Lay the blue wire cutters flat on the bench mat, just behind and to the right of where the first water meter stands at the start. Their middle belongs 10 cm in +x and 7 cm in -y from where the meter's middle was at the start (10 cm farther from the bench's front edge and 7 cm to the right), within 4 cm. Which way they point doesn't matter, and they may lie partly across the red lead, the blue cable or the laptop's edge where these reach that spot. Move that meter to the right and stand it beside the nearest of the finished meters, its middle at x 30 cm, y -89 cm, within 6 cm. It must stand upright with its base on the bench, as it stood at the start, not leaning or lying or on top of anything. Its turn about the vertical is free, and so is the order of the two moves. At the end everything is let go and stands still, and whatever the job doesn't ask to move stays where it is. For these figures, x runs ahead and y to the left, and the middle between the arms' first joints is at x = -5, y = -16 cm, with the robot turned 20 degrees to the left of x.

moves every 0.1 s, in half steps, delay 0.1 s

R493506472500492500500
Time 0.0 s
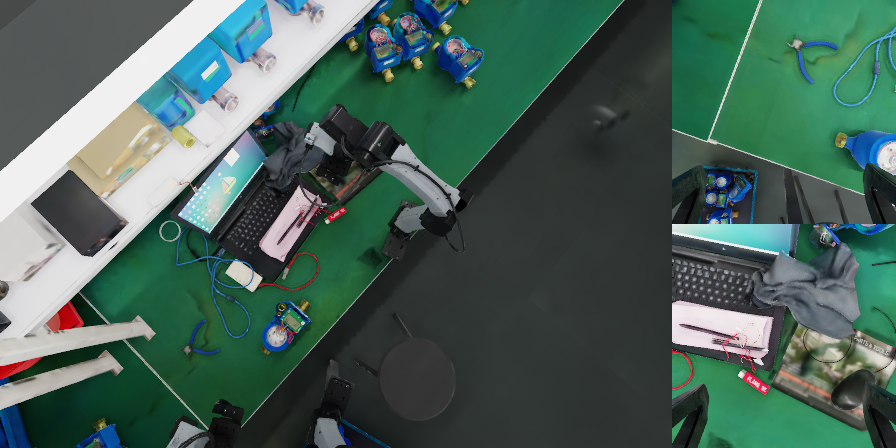C580 R493733334455588517537502593098 L427733172458589520538497592098

R486512446500482500500
R478520404500468500500
R471522381501462503500
R466528360501456503500
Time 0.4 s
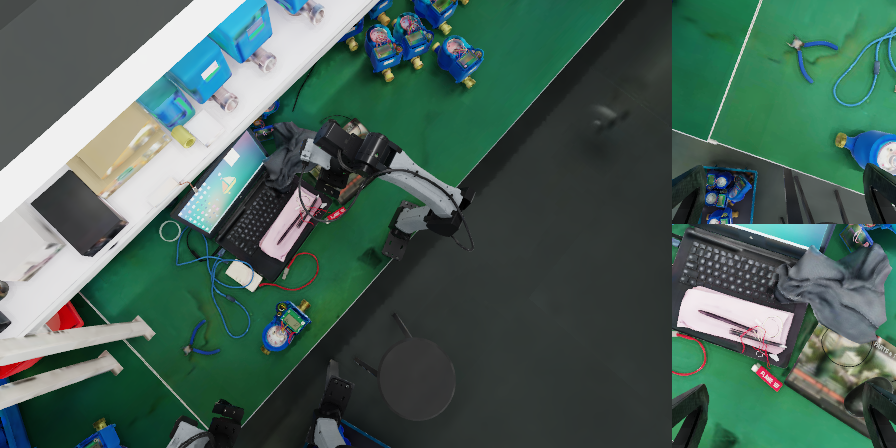C580 R489736319453588507519502598098 L427733172458589520538497592098

R464532355502456501500
R465536353503456499500
R465538353503456499500
R462538354503458499500
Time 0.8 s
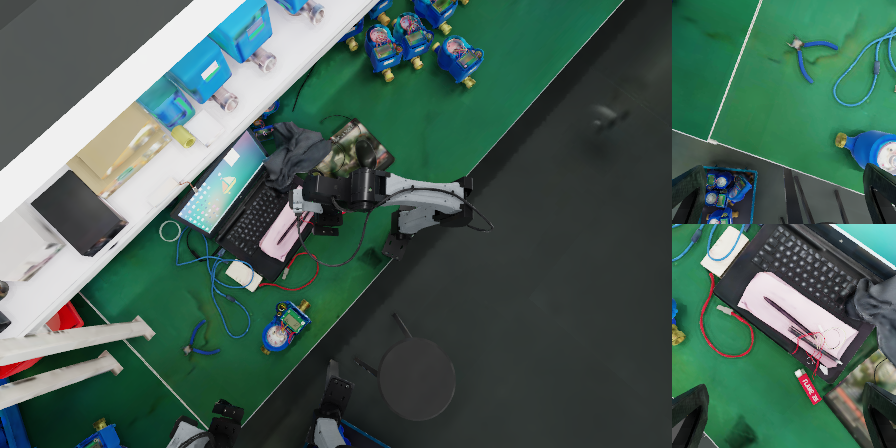C580 R483741291452587492487502599098 L427733172458589520538497592098

R460544353503456497500
R461546351505456498500
R462546349505454498500
R459546351504454500500
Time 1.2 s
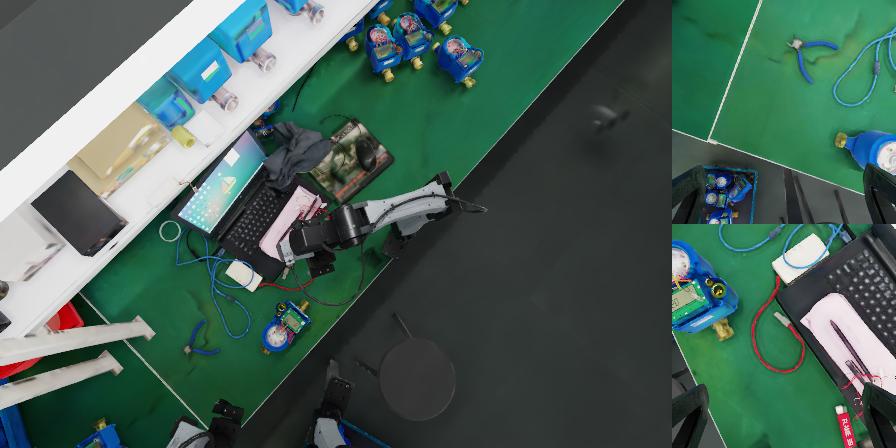C580 R477747267456588480462502592098 L427733172458589520538497592098

R453538349502454501500
R447534348500456504500
R443538349500458506500
R444550362498464506500
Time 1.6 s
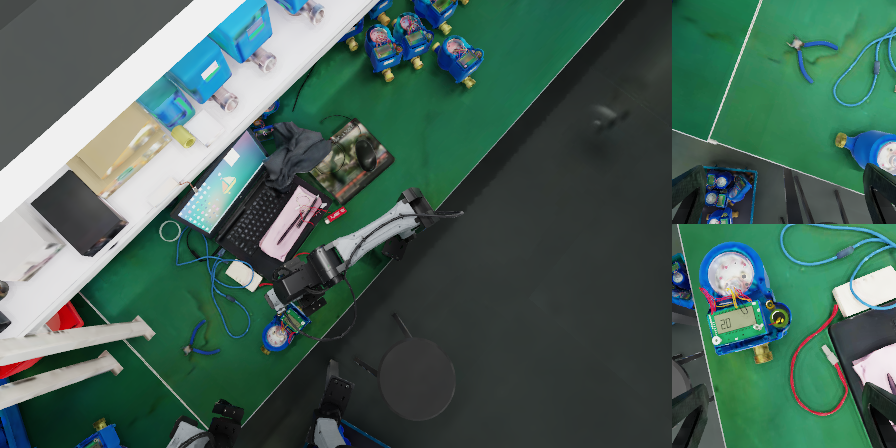C580 R468758239464589472439500579098 L427733172458589520538497592098

R444556373499472504500
R448556393499480504500
R449552402499486504500
R454544421499490504500
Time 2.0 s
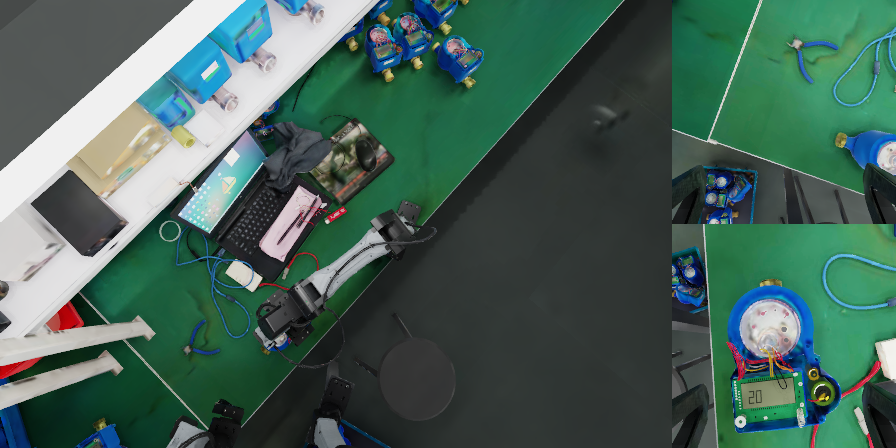C580 R460770221468589468431500572098 L427733172458589520538497592098

R457538431496494505500
R464528446496496505500
R472520455
R479508469
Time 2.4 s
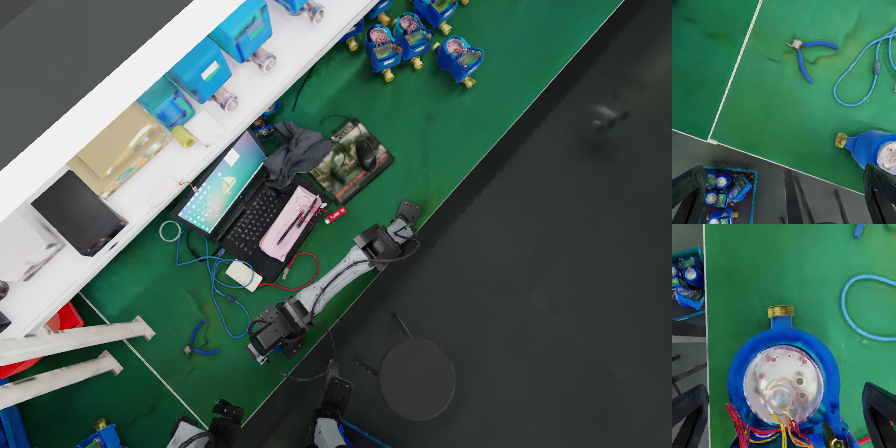C580 R455777213468589468429500570098 L427733172458589520538497592098

R486498476
R489492483
R489492483
R491494484
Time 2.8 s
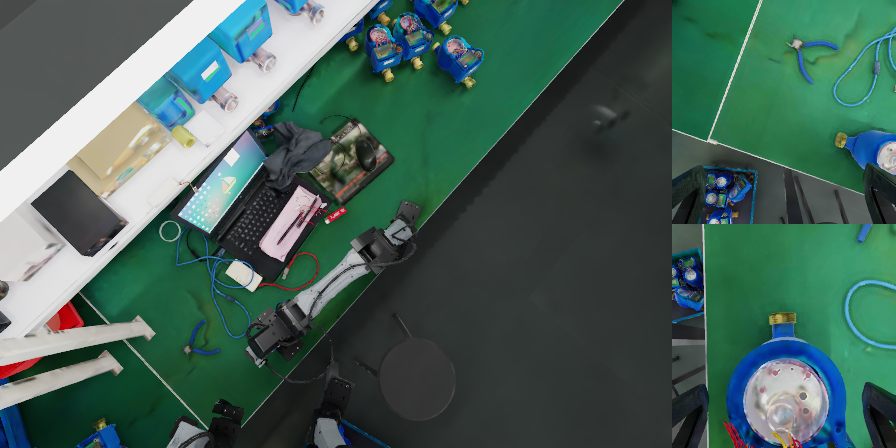C580 R454778212468589467429500570098 L427733172458589520538497592098

R491494484
R491494484
R491494484
R491494484
R491496484
R491494484
R493498489
R495498492
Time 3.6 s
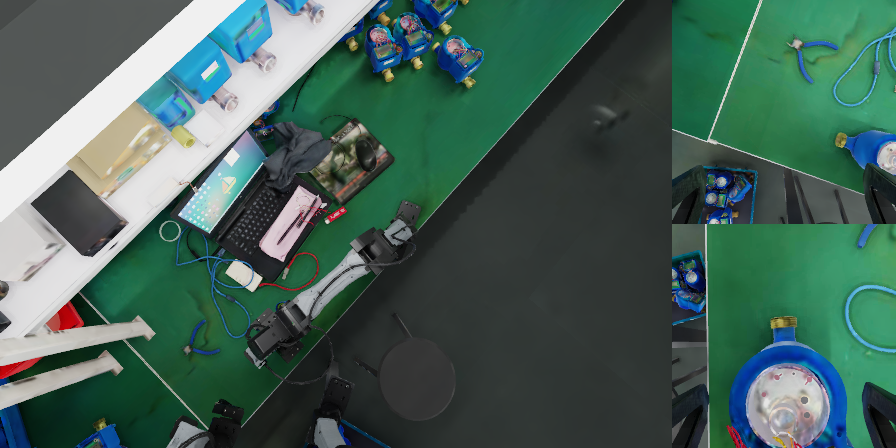C580 R454777211467588467428500570098 L427733172458589520538497592098

R495500492
R495500492
R495500492
R495500492
R495500492
R496498492
R498498495
hold
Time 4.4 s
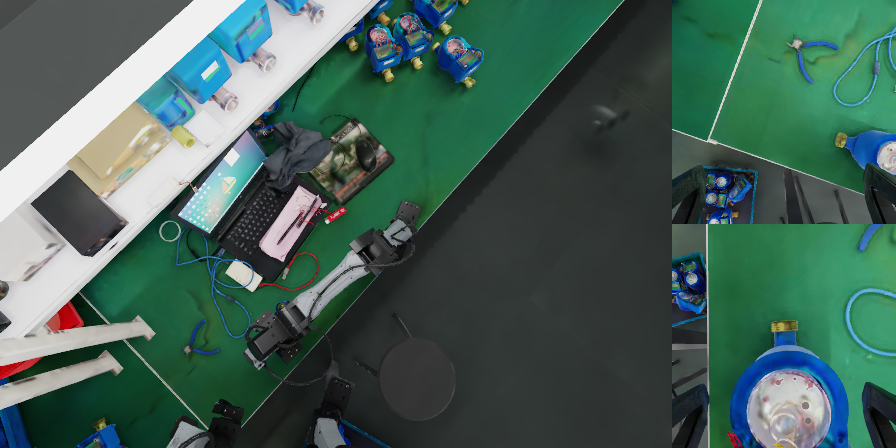C580 R453777210467588466428500570098 L427733172458589520538497592098

hold
hold
R492506504
R486514508501502498500
R488526508504504495500
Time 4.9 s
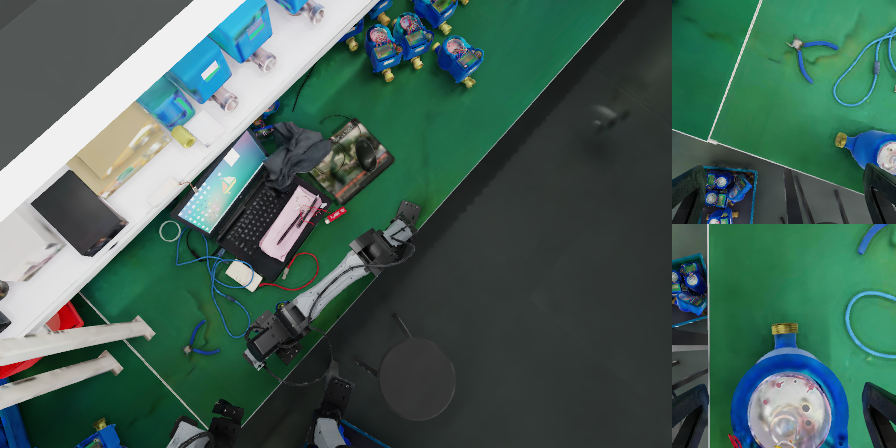C580 R453777210467588466428500570098 L427733172458589520538497592098

R490536509507502494500
R494542511507502492500
R498546512507502492500
R501546515507502492500
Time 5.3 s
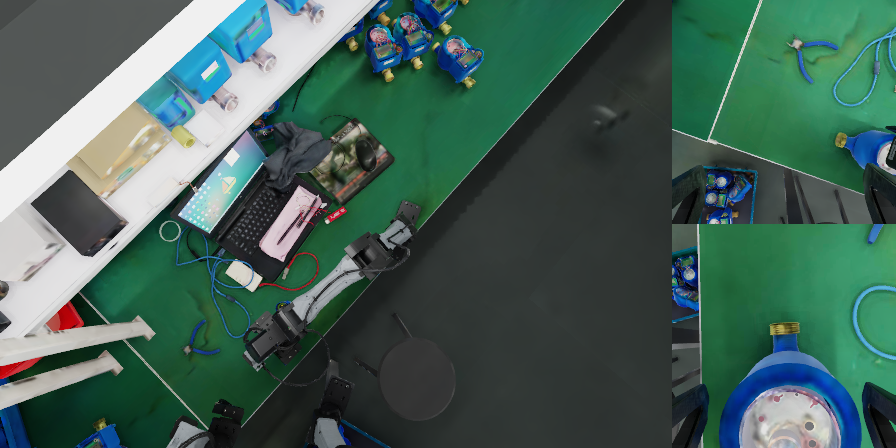C580 R452784210470590468428500570098 L427733172458589520538497592098

R504546518507502492500
R509544522507502492500
R514546526508502490500
R516540527508502490500
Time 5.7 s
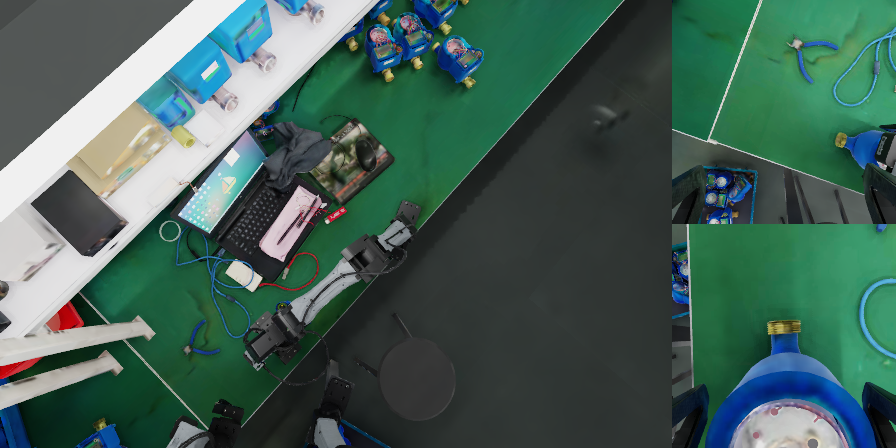C580 R452787210470590469428500570098 L427733172458589520538497592098

R514534524508502490500
R514532524506502489460
R515530523506502489460
R518532520504500489460
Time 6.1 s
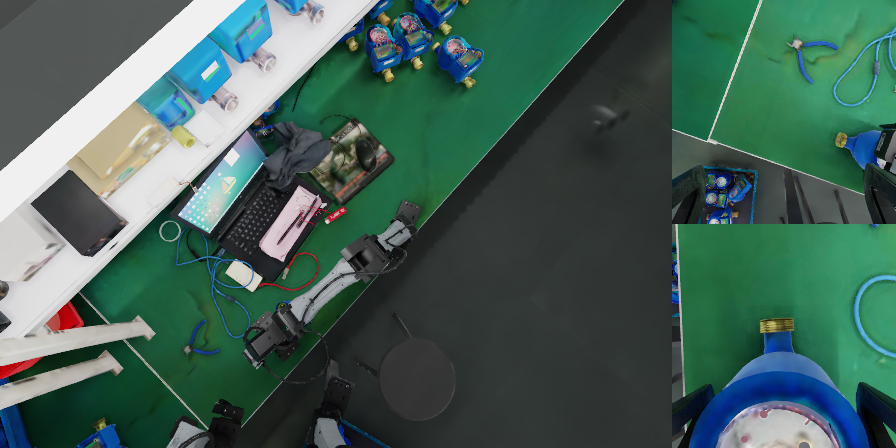C580 R451787211469591471429499571090 L427733172458589520538497592098

R518530520504500489460
R518532520506500489460
R517506517502500494490
R517482517499500497490
R515460518495500502490
R515436518492500505490
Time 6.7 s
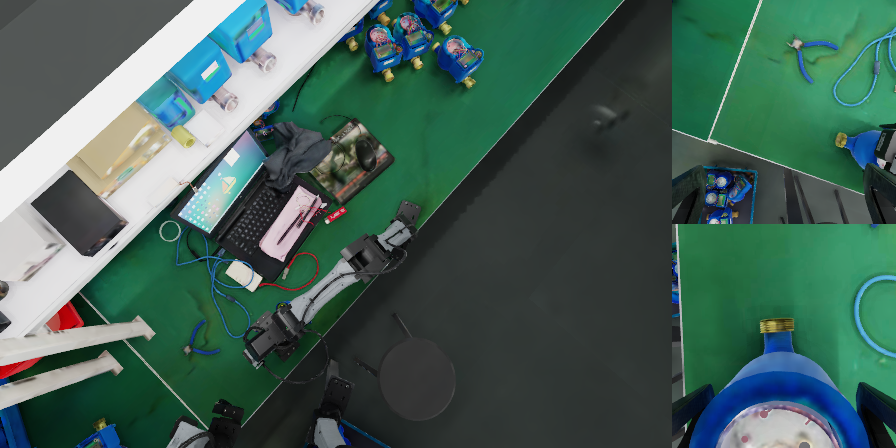C580 R451787211469590470429499571091 L427733172458589520538497592098

R515414516488500508490
R515390516486500514490
R513366516483500517490
R510342514479500522490
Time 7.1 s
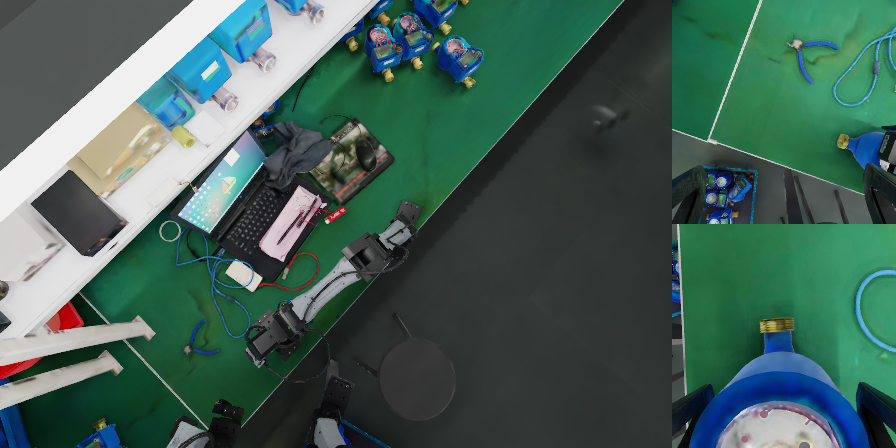C580 R453788212471591472429499570091 L427733172458589520538497592098

R506318524476500523490
R507300534476502523490
R512300555477504521490
R503302567476510523490
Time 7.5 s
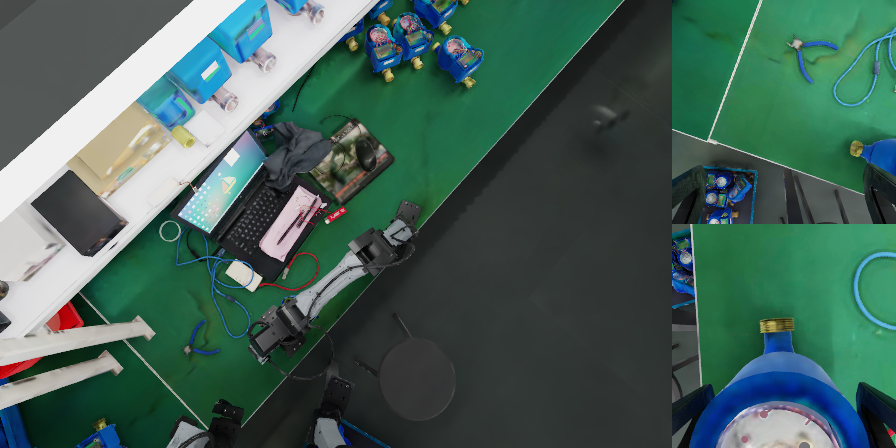C580 R458780217475593472429502571091 L427733172458589520538497592098

R500318581478514526490
R509338591483518524490
R520366597486520520490
R530394603490522516490
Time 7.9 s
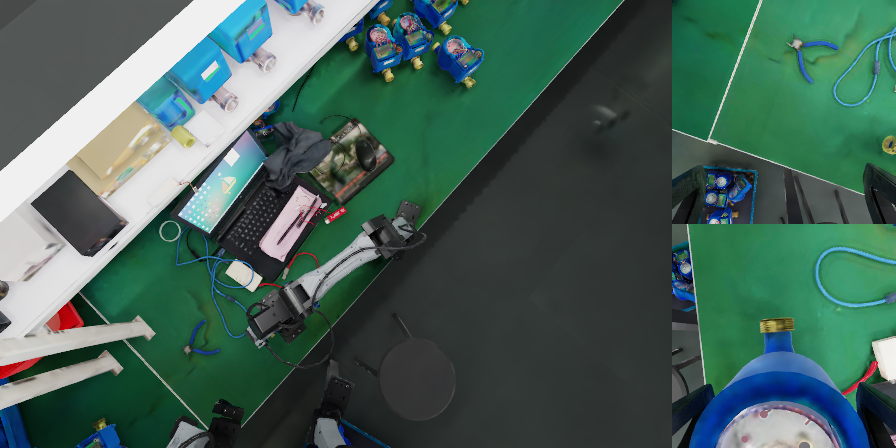C580 R458768227470591472434502575091 L427733172458589520538497592098

R534412604493524512490
R532418605493524512490
R529418607494524515490
R529416607494524515490
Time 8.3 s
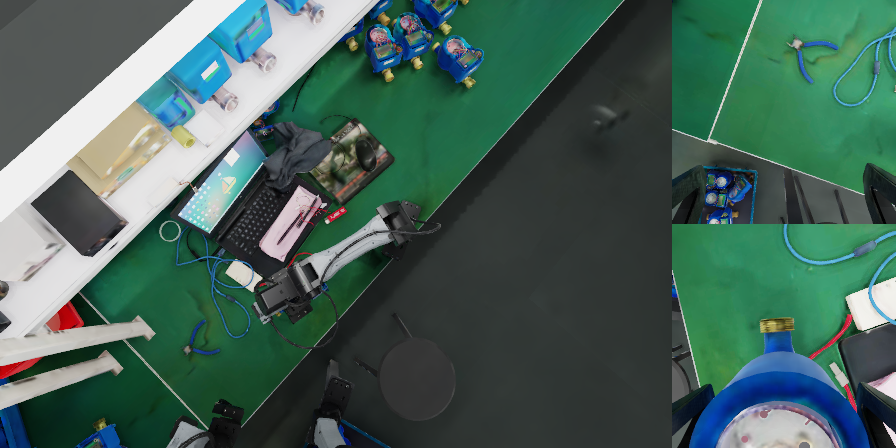C580 R463766242471593477443503582091 L427733172458589520538497592098

R531420607494526515490
R532426605494526515490
R531432596497524514490
R531438588498520512490
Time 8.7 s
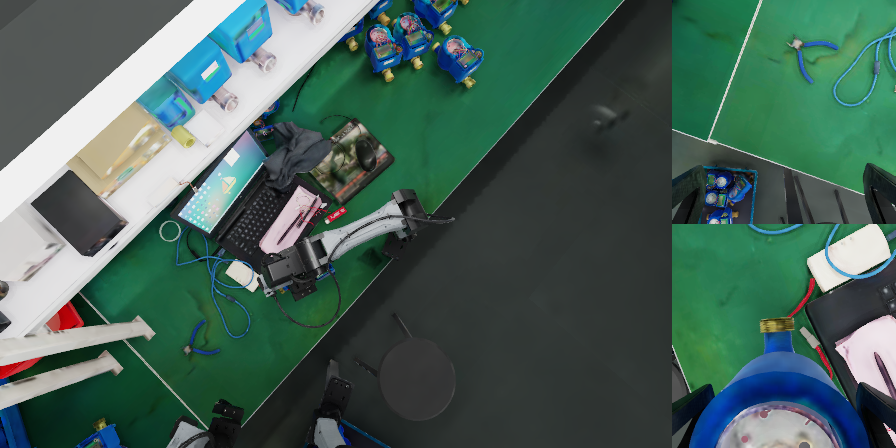C580 R468763259470594482455502589091 L427733172458589520538497592098

R523460560496514516490
R515480535496508518490
R511478517494502515490
R507466511494502515490
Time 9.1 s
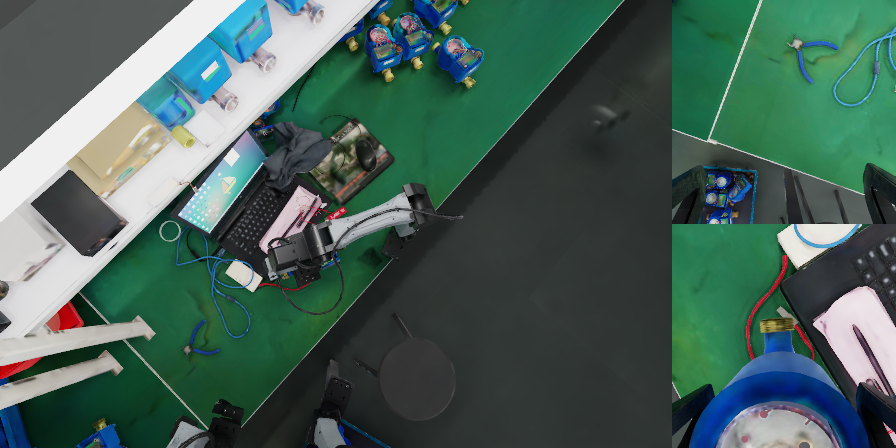C580 R470765266469594485460501592091 L427733172458589520538497592098

R503452510494502517490
R503450510494502517490
R503450510494502517490
R503450510494502517490
R503450510494502517490
R503450510494502517490
R502450511494502517490
R501452509494502517490
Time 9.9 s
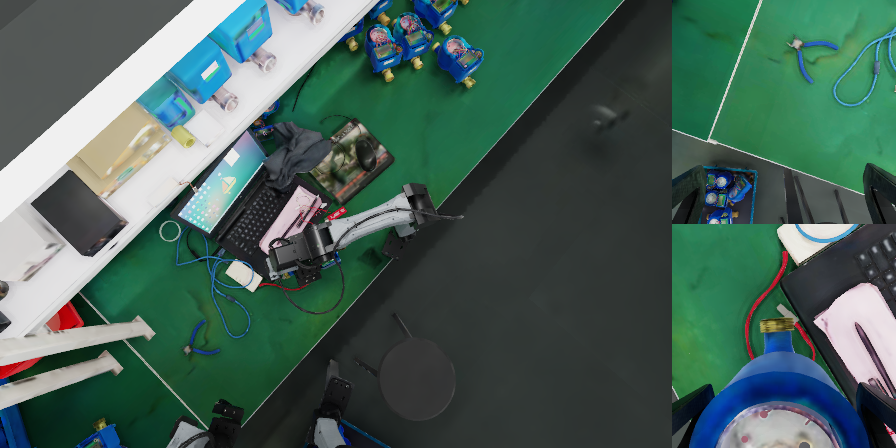C580 R470765266468594485460501592091 L427733172458589520538497592098

R502462507495500513490
R500472504497500509490
R500476504497500509490
R500476504497500509490
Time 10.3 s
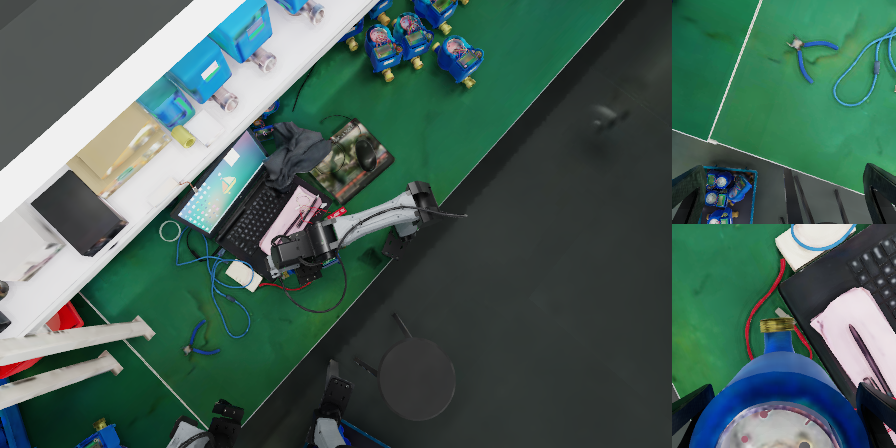C580 R470763267466593484461501592091 L427733172458589520538497592098

R500476504497500508490
R500474504497500508490
R500474504497500509490
R500474504497500509490
R500474504497500508490
R500474504497500508490
R500474504497500509490
R512474532497506509490
R523474560497512508490
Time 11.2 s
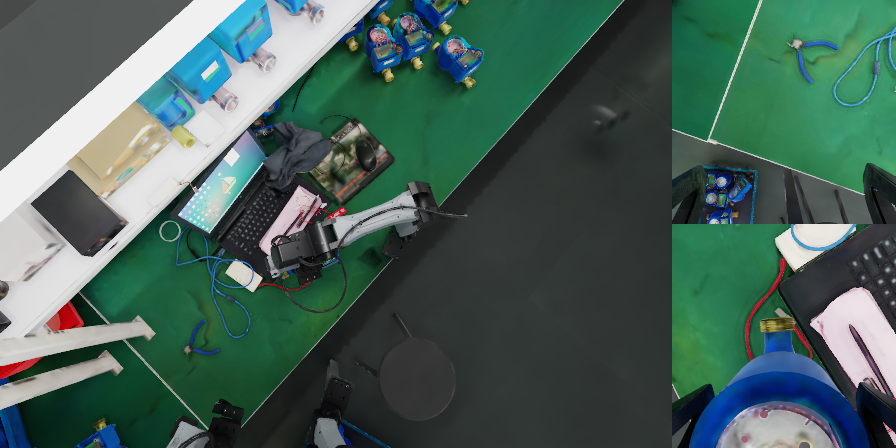C580 R471763267466593484461502592091 L427733172458589520538497592098

R537472597499518508490
R546472619499522508490
R555476629502522507490
R557480628502520507490
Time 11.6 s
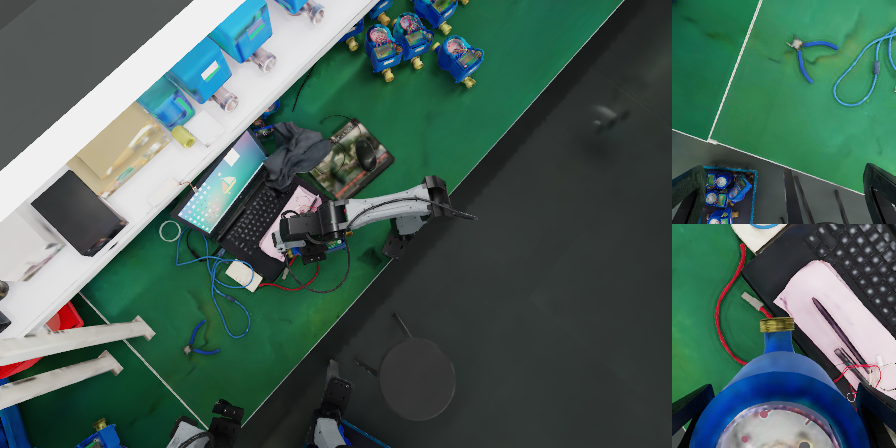C580 R477762287463592490477501597091 L427733172458589520538497592098

R555484623500516506490
R555486618500514504490
R558488615500512504490
R559490611500512504490
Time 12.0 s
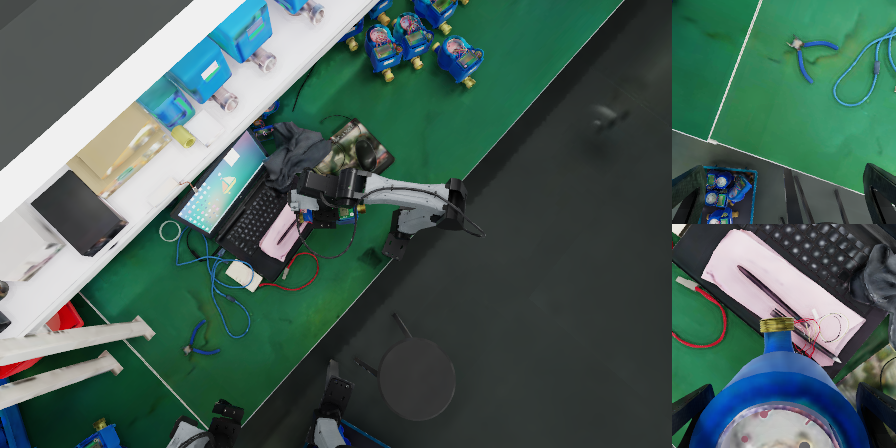C580 R486761311462592497496501600091 L427733172458589520538497592098

R560490609500512504490
R562490608500510504490
R564490604500510506490
R562488604500510506490
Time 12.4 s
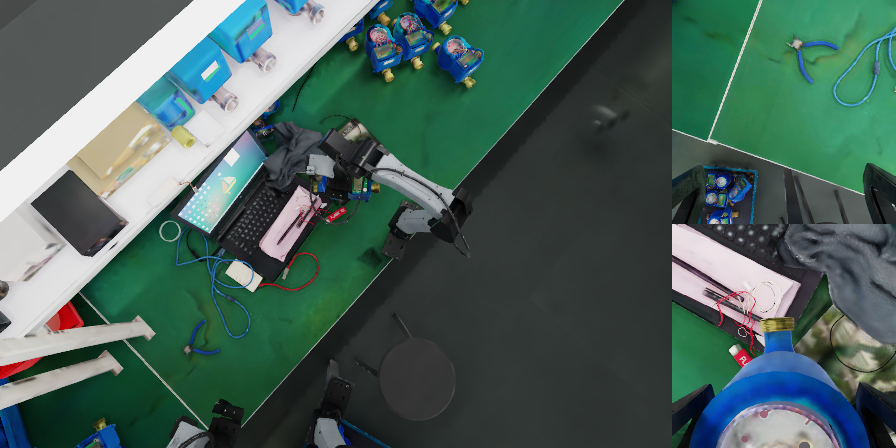C580 R498761332462593504513501599091 L427733172458589520538497592098

R559486605502510507490
R558484609502512507490
R559474611505512510490
R561470612507514509490
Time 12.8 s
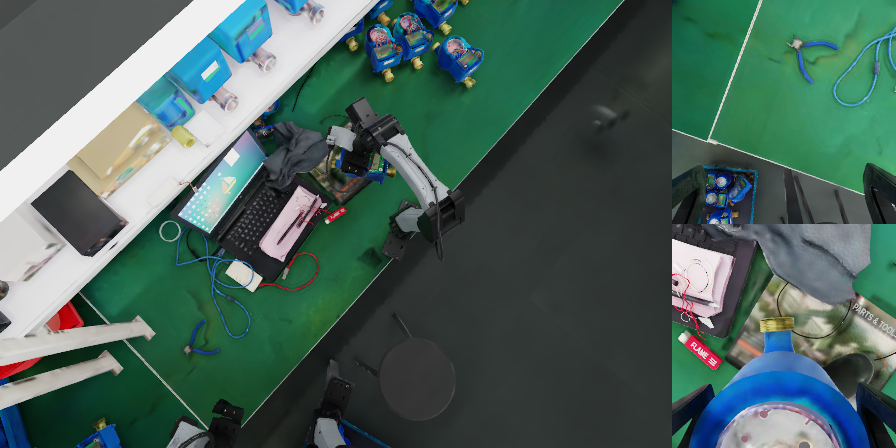C580 R511763351464593508529503596091 L427733172458589520538497592098

R564470609507514509490
R569472608507516509490
R573474608507516509490
R576474607507518509490
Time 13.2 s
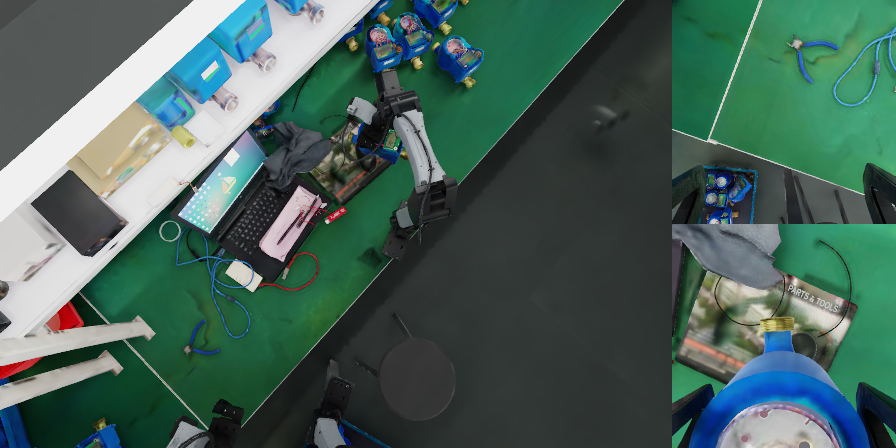C580 R525762370465593514544503590091 L427733172458589520538497592098

R578474606508520507490
R581472604508520507490
R583470603508522507490
R585470604508522507490
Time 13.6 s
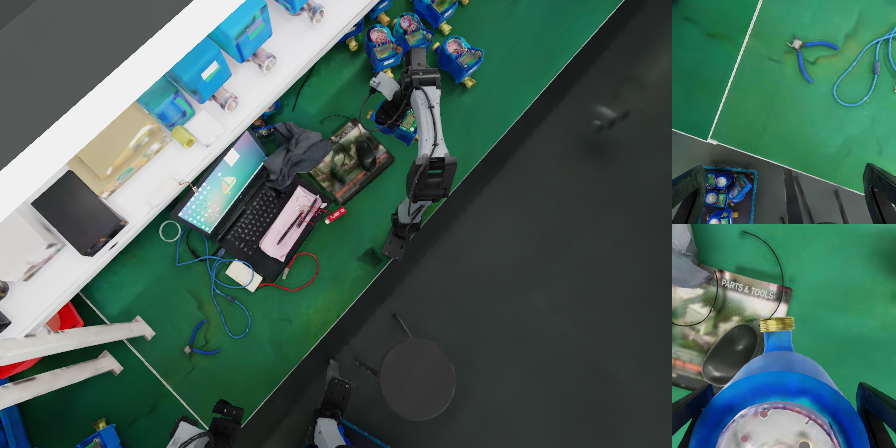C580 R541762388467593519558503581091 L427733172458589520538497592098

R585470604510524508490
R585472604511524506490
R586470602511526506490
R586470602509528505490
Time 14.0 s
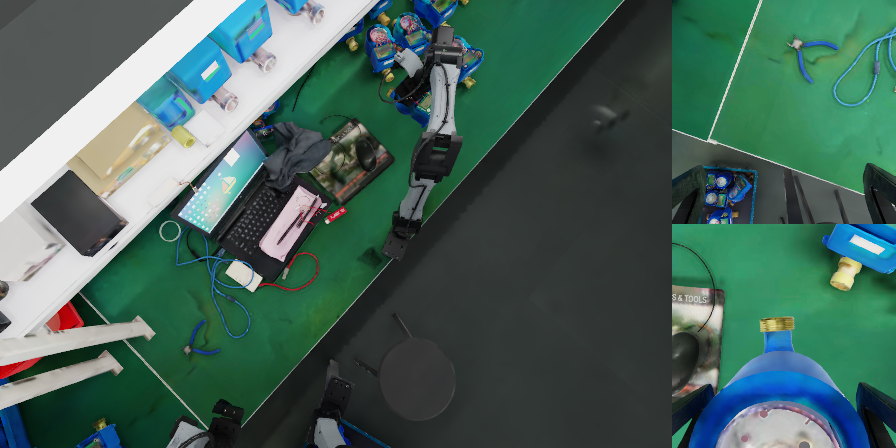C580 R557763406471592525570503572091 L427733172458589520538497592098

R585486599509528505490
R584504597509528505490
R559538571507522505490
R535564545506516502490
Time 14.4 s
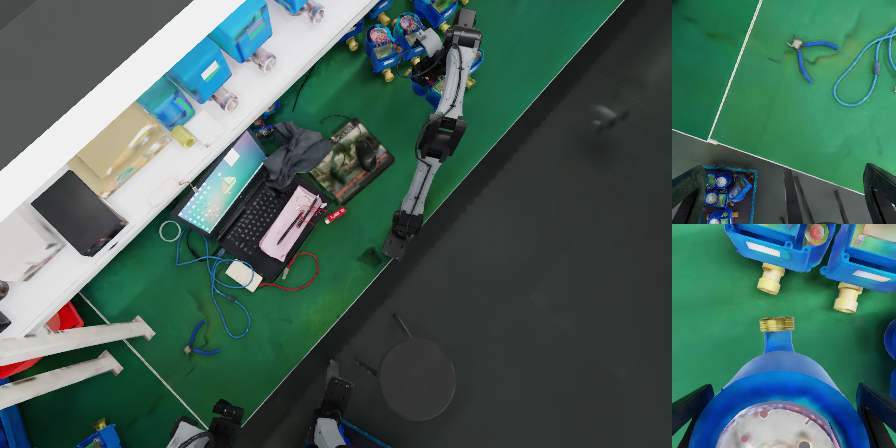C580 R572768423474592531579502561091 L427733172458589520538497592098

R511566517503510503490
R493562495499504504490
R490542488497502503490
R494518493
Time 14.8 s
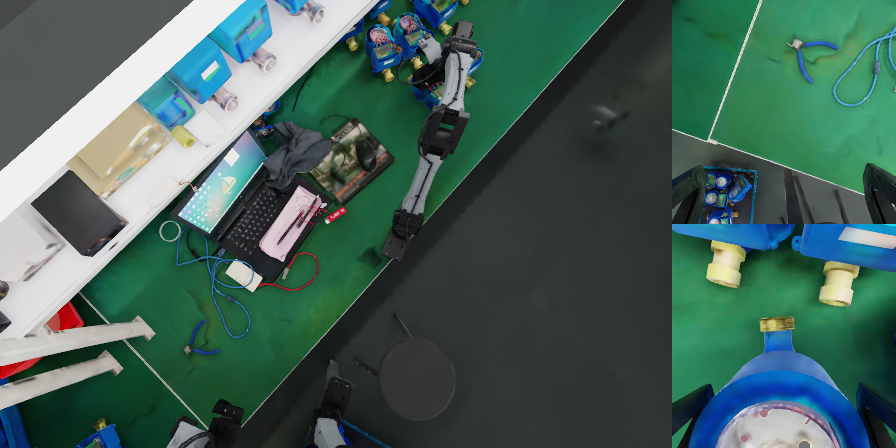C580 R574787424475593528582505558091 L427733172458589520538497592098

R495500502507500498490
R495512502505500498490
R495522502
R497530503
